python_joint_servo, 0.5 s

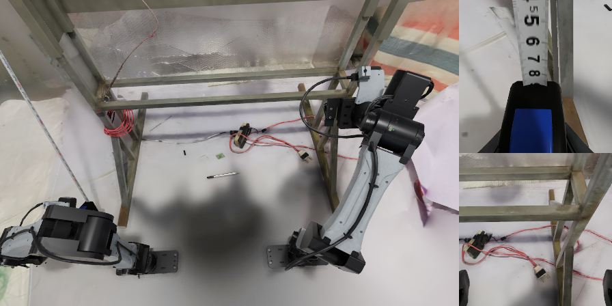R joints -31 76 113 -76 -25 -19, 285 -339 439, 82 0 -57, 0 -100 0, 98. L joints 87 87 53 -72 51 102, 142 434 135, 77 -22 -60, -19 -97 12, 33. Camera -138 -32 927, 52 -1 -85, -4 -100 -2
right.servo_j([-0.537, 1.327, 1.972, -1.332, -0.433, -0.330])
right.gripper.move(0.098)
left.servo_j([1.511, 1.519, 0.920, -1.263, 0.896, 1.784])
left.gripper.move(0.033)

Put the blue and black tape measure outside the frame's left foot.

left.servo_j([1.467, 1.589, 1.091, -1.182, 0.524, 1.542])
left.gripper.move(0.000)
